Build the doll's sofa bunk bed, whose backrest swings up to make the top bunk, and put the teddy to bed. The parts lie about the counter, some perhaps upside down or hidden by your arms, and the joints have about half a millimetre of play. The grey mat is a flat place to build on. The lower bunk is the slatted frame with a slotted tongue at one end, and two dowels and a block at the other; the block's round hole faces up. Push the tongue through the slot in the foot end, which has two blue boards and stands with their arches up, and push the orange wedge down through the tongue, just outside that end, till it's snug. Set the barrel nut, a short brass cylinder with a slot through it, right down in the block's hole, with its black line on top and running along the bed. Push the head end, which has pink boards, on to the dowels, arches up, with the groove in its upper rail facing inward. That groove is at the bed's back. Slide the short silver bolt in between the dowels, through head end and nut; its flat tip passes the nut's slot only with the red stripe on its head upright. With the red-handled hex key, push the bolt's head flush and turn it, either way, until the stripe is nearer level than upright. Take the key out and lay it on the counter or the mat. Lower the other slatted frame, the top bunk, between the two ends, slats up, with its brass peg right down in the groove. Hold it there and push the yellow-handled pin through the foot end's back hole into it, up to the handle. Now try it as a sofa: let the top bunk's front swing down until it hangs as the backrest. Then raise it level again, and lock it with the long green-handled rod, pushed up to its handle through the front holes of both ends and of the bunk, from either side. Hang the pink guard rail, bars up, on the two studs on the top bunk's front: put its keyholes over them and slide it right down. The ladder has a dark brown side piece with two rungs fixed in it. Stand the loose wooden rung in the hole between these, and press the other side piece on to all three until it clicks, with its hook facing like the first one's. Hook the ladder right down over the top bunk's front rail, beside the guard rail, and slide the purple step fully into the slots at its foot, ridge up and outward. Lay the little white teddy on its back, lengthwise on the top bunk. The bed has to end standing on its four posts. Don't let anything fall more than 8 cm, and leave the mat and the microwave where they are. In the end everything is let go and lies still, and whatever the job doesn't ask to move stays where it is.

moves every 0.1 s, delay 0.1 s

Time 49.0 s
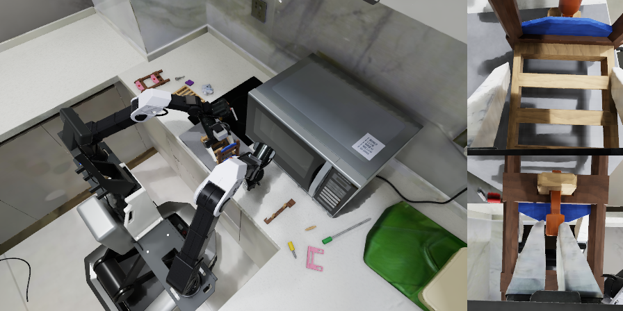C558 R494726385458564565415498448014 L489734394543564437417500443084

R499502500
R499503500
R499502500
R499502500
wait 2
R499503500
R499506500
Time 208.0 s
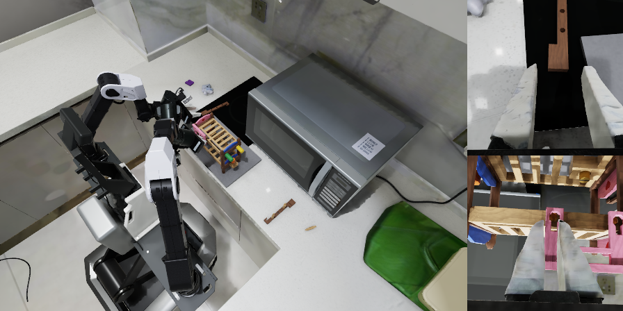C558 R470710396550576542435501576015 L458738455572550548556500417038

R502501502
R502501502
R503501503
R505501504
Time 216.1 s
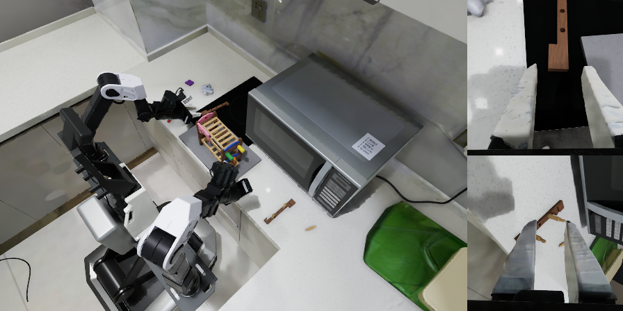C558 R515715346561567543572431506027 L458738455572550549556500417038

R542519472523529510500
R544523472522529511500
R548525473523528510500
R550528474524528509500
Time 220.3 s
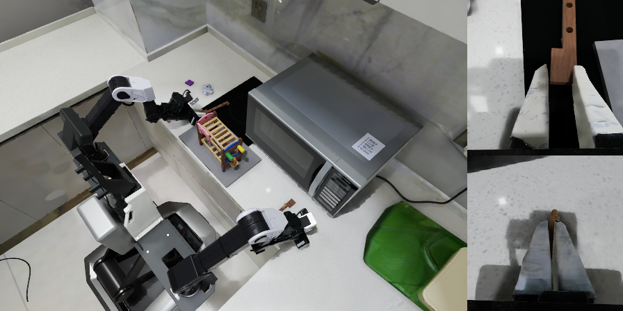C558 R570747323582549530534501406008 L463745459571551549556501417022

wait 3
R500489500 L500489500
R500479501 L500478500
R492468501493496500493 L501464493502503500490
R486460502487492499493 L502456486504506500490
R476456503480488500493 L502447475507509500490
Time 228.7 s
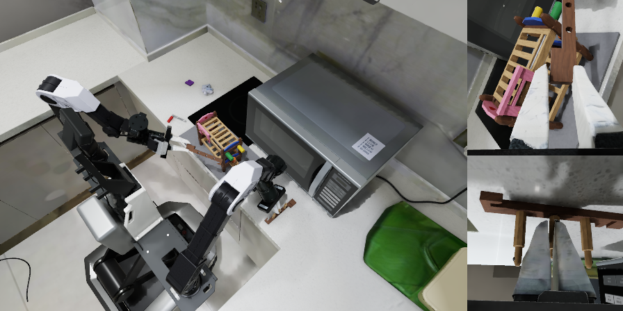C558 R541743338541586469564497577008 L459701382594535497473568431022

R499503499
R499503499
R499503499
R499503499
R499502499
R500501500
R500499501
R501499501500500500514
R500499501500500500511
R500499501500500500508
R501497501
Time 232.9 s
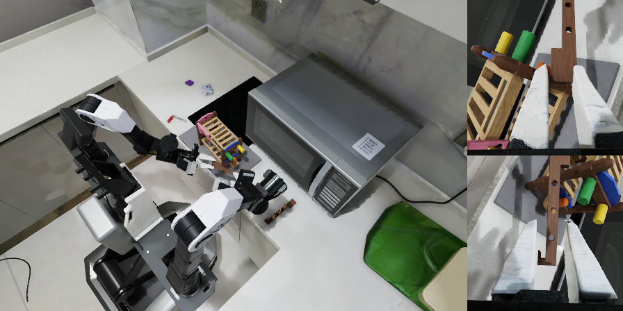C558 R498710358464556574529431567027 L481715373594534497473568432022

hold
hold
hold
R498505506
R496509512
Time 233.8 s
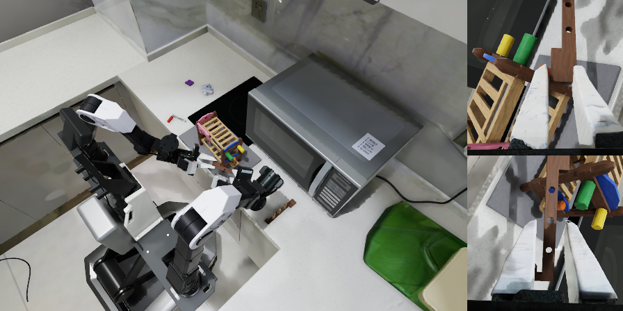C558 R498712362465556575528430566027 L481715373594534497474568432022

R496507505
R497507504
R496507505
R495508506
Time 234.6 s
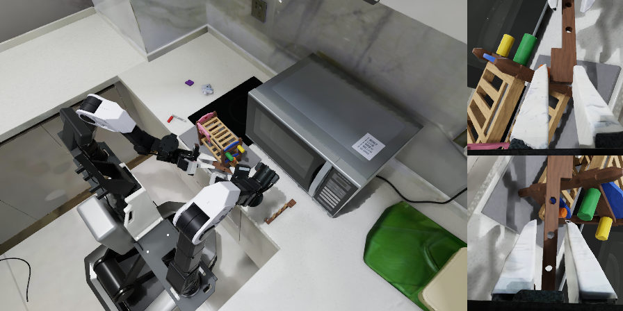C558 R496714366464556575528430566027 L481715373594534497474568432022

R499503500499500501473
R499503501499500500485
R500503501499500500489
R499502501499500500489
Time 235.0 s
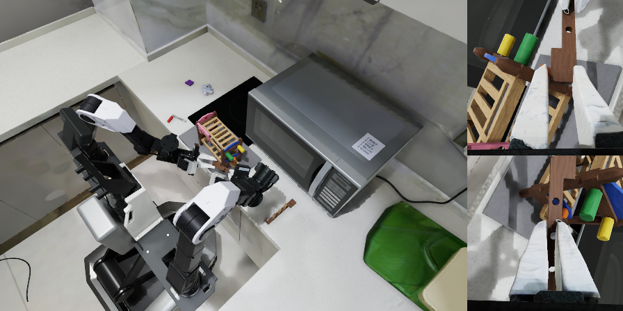C558 R496715366464556574528430566012 L481715373594533498474569432022

R499502500499500500489
hold
hold
hold
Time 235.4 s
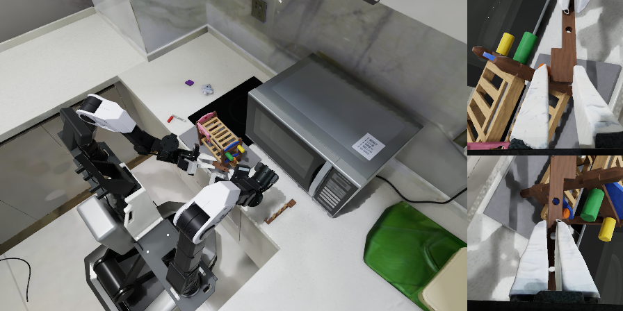C558 R495715366464557574528431567011 L481715373594534498474568432022

hold
L500499499501500500514
L500499499500500500511
L500499500500500499509
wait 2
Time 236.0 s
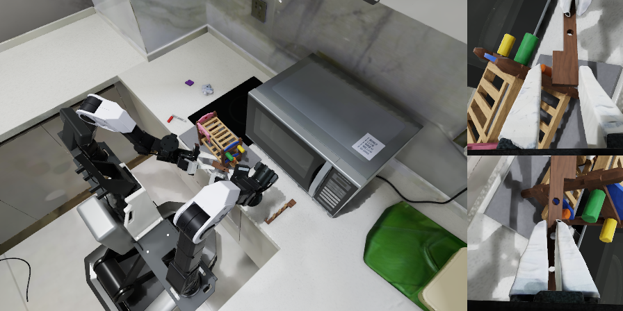C558 R495715366464557574528431567011 L481715373594533498474569432031

L499503500
L499502500
hold
R504500495498505502490 L490497500
R507501489496510504490 L481493500
R512502481492517507490 L469489505499498500500
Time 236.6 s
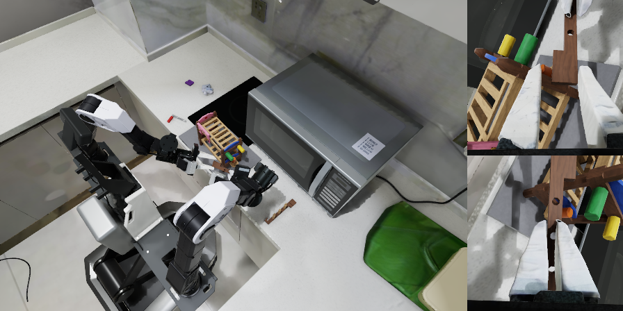C558 R496717364466559574535435567011 L479714373594533497474569433031

R514502476490522508490 L463487510498497500500
R516503473489528509490 L461490532495492502500
R517505472488532511490 L462493551493486503500
R518505475490533511490 L463497565491482503523
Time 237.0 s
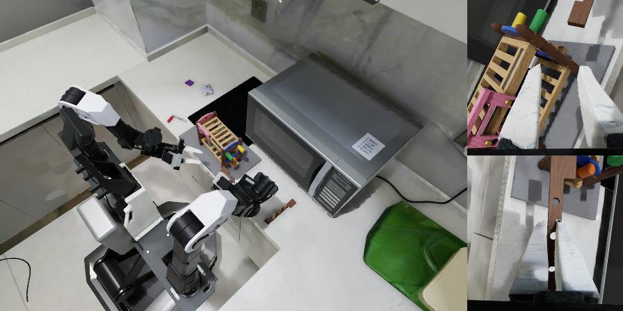C558 R501720356481566573564452560011 L467710379594534502478565427031

R519505478491534510490 L463500566491482503523
R521505482493534510490 L464505567491481503514
R522505486495534509490 L465507567490480502500
R525506490498535509490 L467512567489479502500
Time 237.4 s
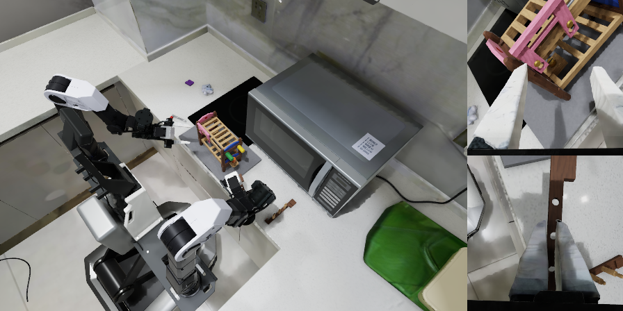C558 R509723347504574567593472525011 L455710404590538520496554416054

R525507492499535509490 L469514568489479501500
R529507496501535508490 L473515569489478500500
R532507499502536507490 L475516571489477500500
R534509501503535507490 L478519571488477500500
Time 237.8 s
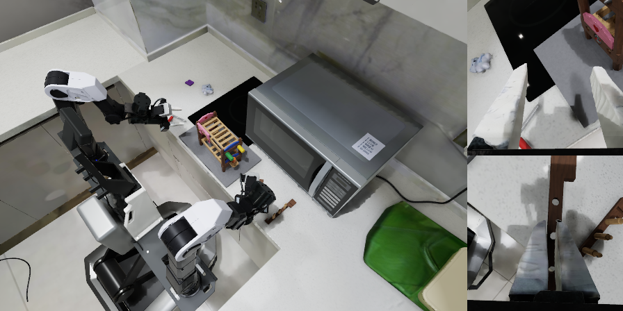C558 R520725344528576558595485474011 L446714429582543537520540410054

R534511503504534506490 L481519571488477498500
R532510505505529504490 L486519571489478497500
R528510506505524504490 L489519572490479496500
R519513504503516503490 L491520572491480496500
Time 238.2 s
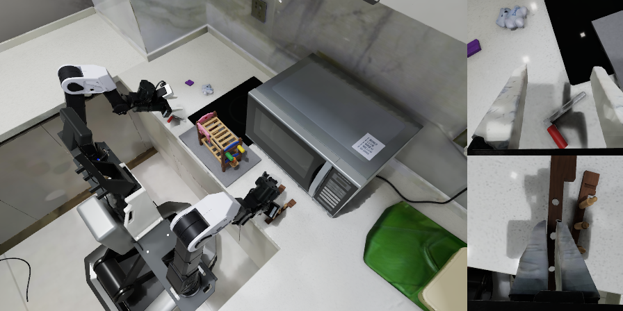C558 R534729343547576545571497430011 L439723458568550553549522416054

R512514503501509502490 L492521572491481496500
R504511502500504501490 L494522571491481495500
R502505502 L495523571492481495500
R500501502 L496522564494484496500
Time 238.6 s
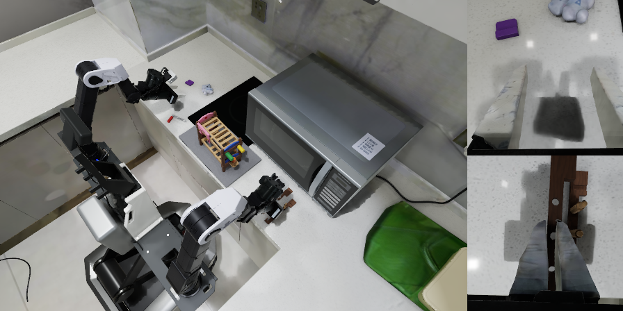C558 R537732344550576542565498424011 L437731481558554561568510427054

L496521557495485496500
L497514542496489497500
L498509530498493498500
L499503519499496498500
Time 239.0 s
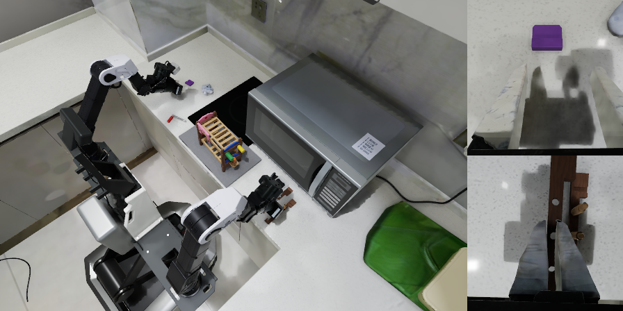C558 R537732344550576542565498424011 L437739499549557566579502439054

L500500512500497498500
L500500506
L500499504
L500498503
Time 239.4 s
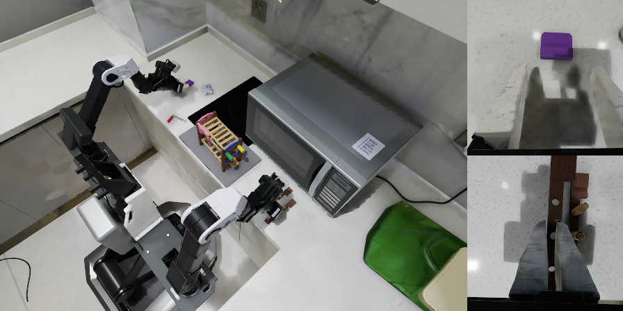C558 R537732344550576542565498424011 L437739502548557567581500441054

L500498503
L499498503
L500498503
L499499503
L500499502
hold
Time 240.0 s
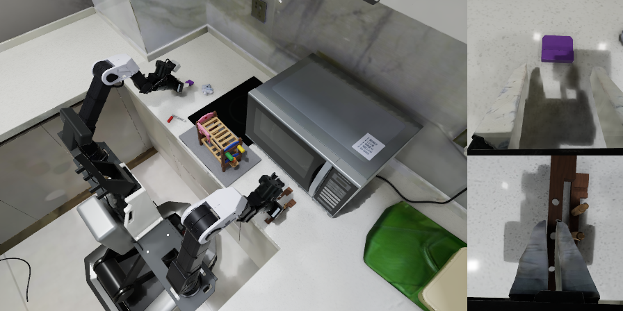C558 R537732344550576542565498424011 L437739503548557567581500442054

hold
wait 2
R506499495500500501490
R510499491501500502490
R511499491
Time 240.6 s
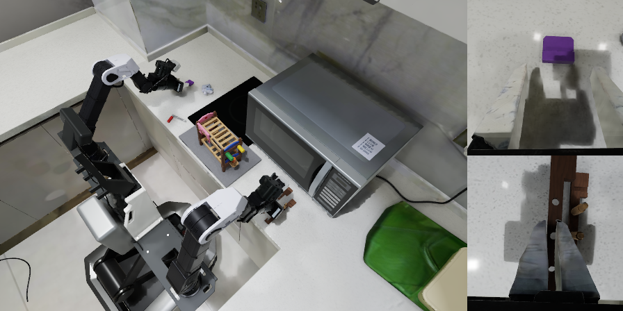C558 R538732344549576542566499425011 L437739503548556567581500442054

R510499491
R507499493501500501490
R507500493
R508499493
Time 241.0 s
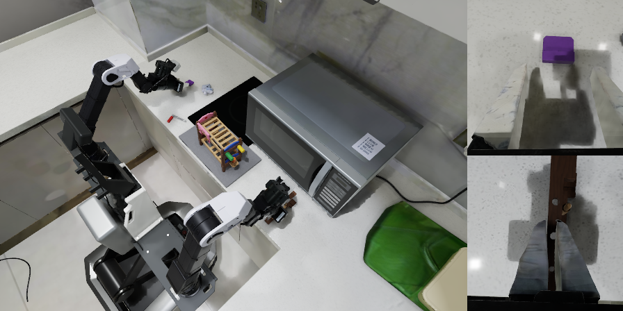C558 R540732341549576543566501425011 L437739503548556567581500442054

R506499495500500501490
R504502495
R504504495501500501490
R503504496
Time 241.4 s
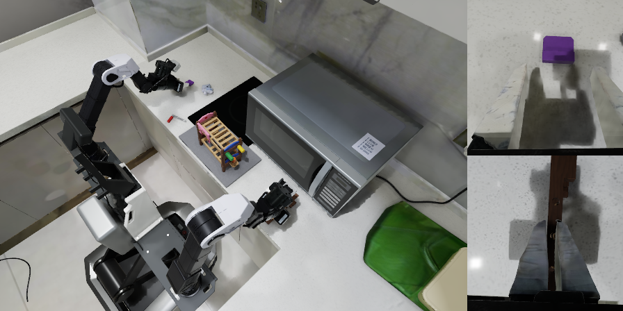C558 R543732339548576544566502425011 L437739503548556567581500442054

R501503497
R500502498
R500501498
hold
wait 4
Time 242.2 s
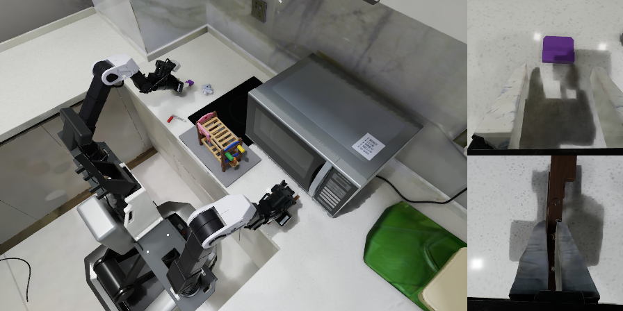C558 R543733338548576544565502424011 L437739503548556567581500442054

hold
R499501500
R498502499
R498503499
R499504500
R500504501
R500505501
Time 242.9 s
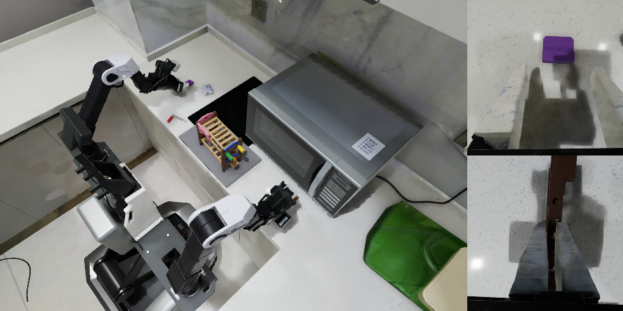C558 R542734338548576544565502424011 L437739503548556567581500442054

R500507500
R499508500
R499507500
R499508499
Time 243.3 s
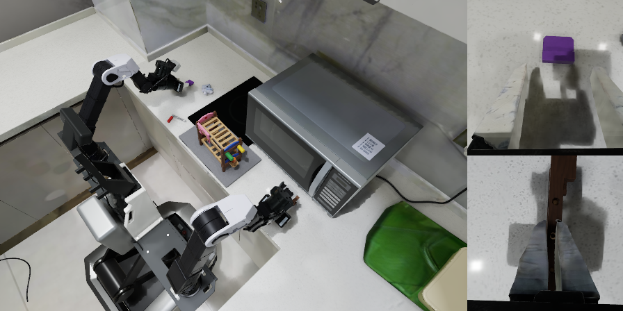C558 R543735339548575545566502425011 L437739503548556567581500442054

R498510499
R498508499
R498508499
R498510499
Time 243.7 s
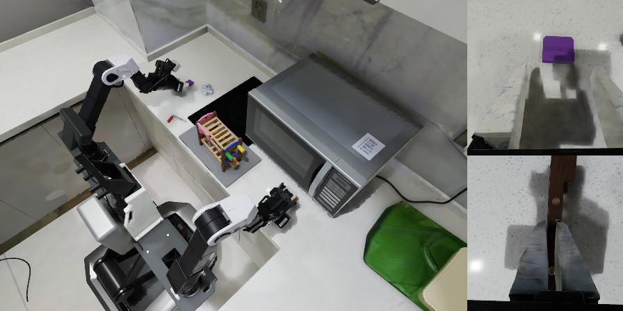C558 R543737339549575545566502425011 L437739503548556567581500442054

R498510499
R497510498498500502490
R496509497498500503490
R496509498498500503490
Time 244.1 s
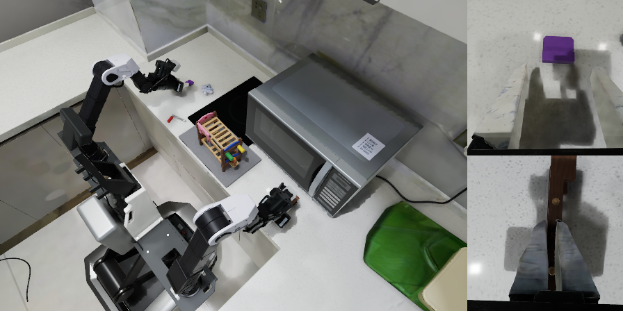C558 R543737339550574545566502425012 L437739503548556567581500442054

R496509497498500503490
R496509497498500503490
R496509498498500503490
R496509498498500503490
R496509497498500503490
R496499497498500502490
R496489496499500501490
R495480496500501501490
R498471497503502500490
R502469499507506505490
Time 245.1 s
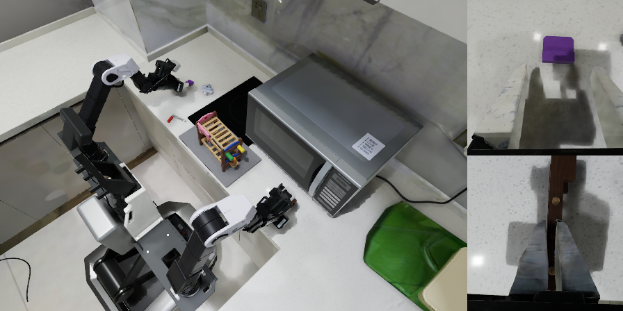C558 R540736337546578543565504424012 L437739503548556567581500442054

R506468501510510509490
R508474501512515516490
R507479500513519521490
R508482499513521524490
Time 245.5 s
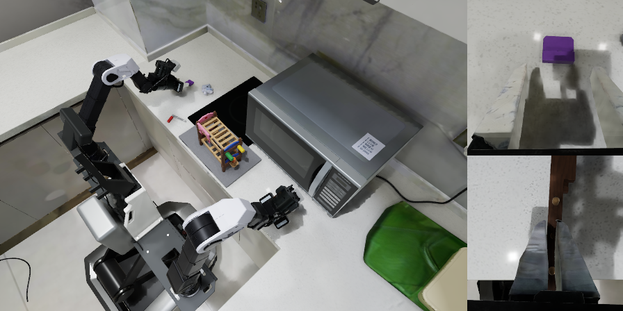C558 R540729336536581546548526416012 L437739503548556567581500442054

R508484499513521525490
R508488498511522526490
R507490498510522527490
R507492499509522527490
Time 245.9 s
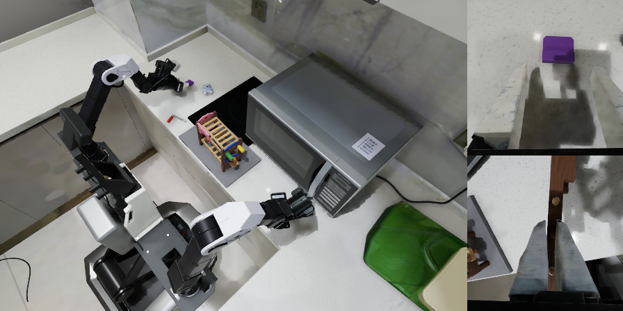C558 R540725336519583552506552415012 L437739503548556567581500442054

R507493498509523527490
R507496498508523527490
R507497498507522527490
R507499498506522527490
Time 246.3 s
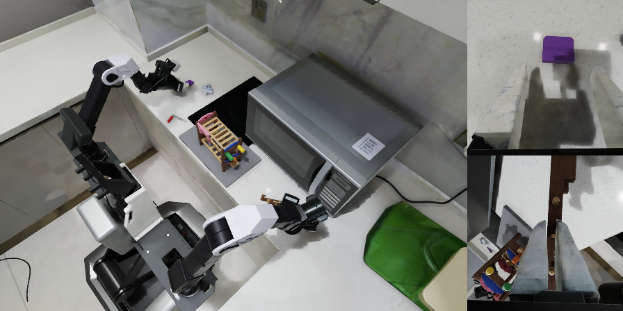C558 R540723335503581559457554428012 L437739503548556567581500442054

R507500498505522528490
R506501498505522529490
R507502498505522529490
R506504497504521527490
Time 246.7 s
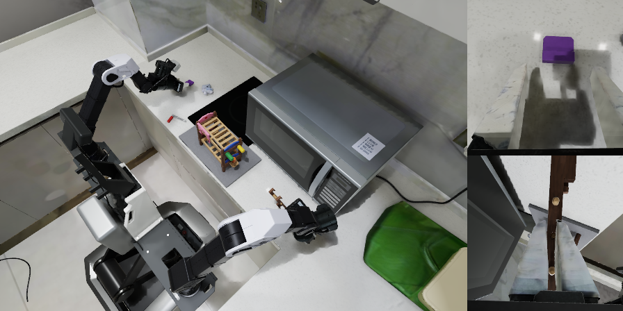C558 R541723335490574566419533452012 L437739503548556567581500442054

R506504497503520526490
R504505498503516522490
R504506499502512517490
R503510499501507509490
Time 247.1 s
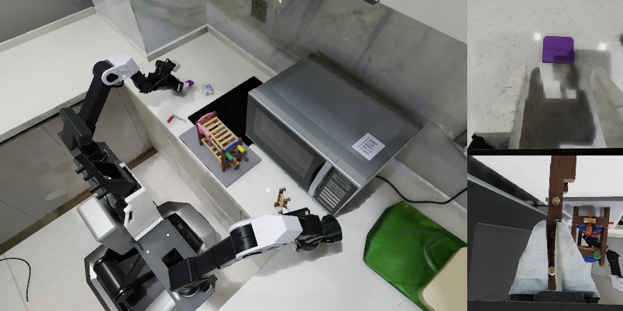C558 R542725334483566573403502476012 L437739503548556567581500442054

R503512500501503502490
R502509501
R501506500
R502501501
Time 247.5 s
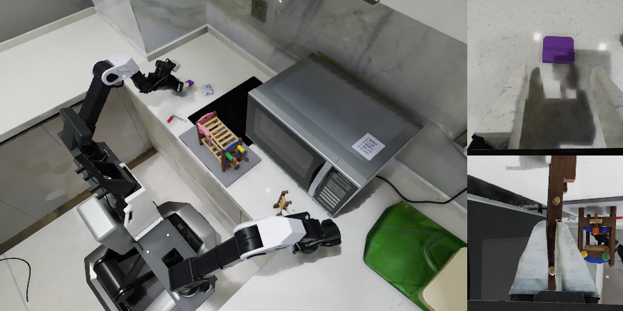C558 R542729334483565574402497480012 L437739503548556567581500442054

R502499501
R502499500
R501499500
R501499501
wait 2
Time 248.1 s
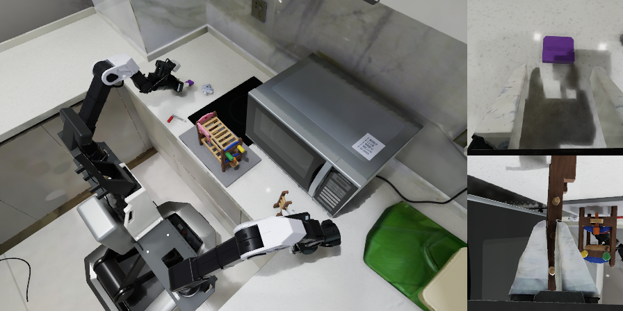C558 R542729334483564575402497480012 L437739503548556567581500442054

hold
hold
hold
R500501500
R500502500
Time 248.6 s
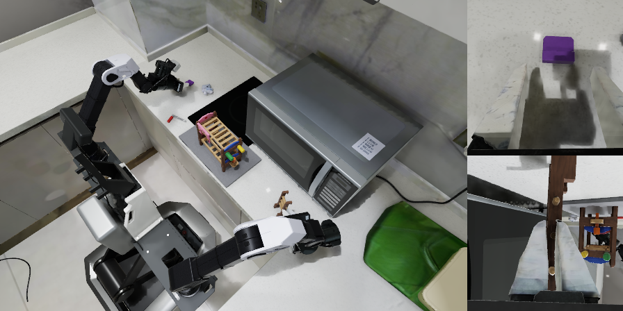C558 R542729334483564575402498480012 L437739503548556567581500442054

R500501500500500500517
R500501500500499500517
R500500500500500500514
hold
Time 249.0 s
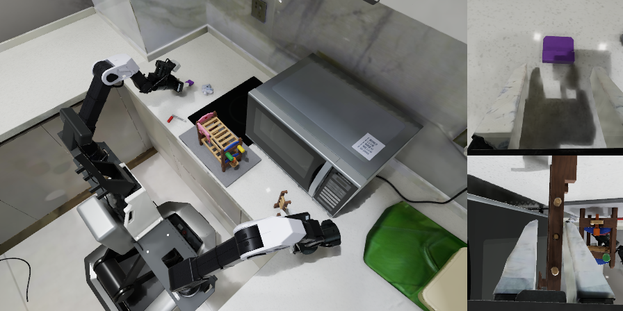C558 R543730334484564575402498480026 L437739503548556567581500442054

hold
hold
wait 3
R502493493
R504486486500499499500
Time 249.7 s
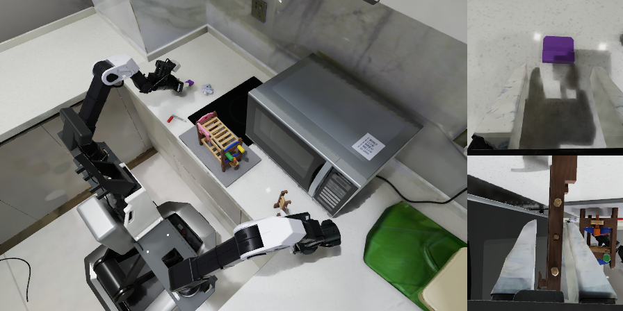C558 R542730334483564575402498480027 L437739503548556567581500442054

R507476481499498496500
R507470479498497494500
R498466485494492486500
R491465492491486480500
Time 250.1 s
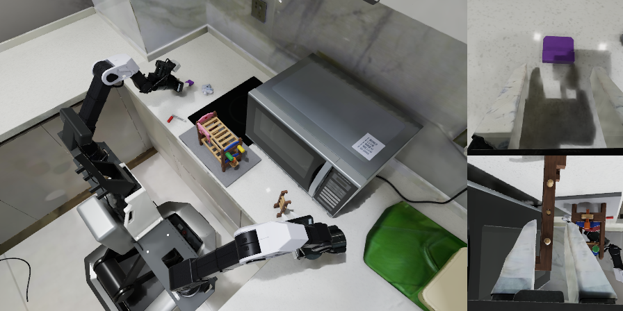C558 R542723327482568571403501475027 L437739503548556567581500442054

R483463497489481474500
R481463500488478471500
R481470501488477470540
R481478502487477470540
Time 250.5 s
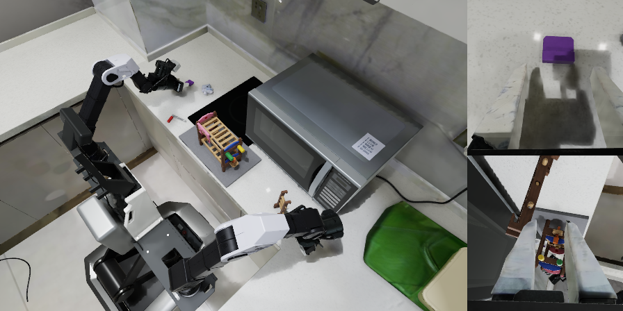C558 R537713325491584554418524448034 L437739503548556567581500442054

R483491503487478470529
R484498505487477470510
R486505507487478470500
R488509508487479470500
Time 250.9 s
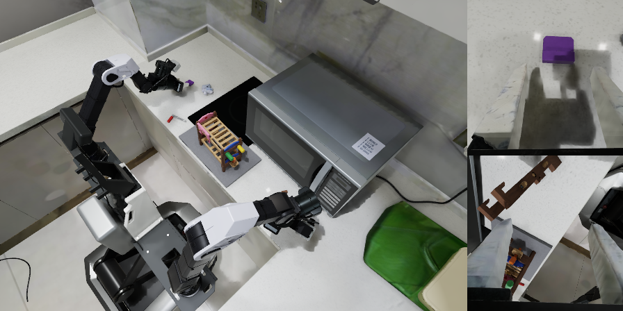C558 R533713325517593533456537418069 L437739503548556567581500442054

R490512510486479470500
R492514512486480470500
R497514516486481470500
R499513518484482471500
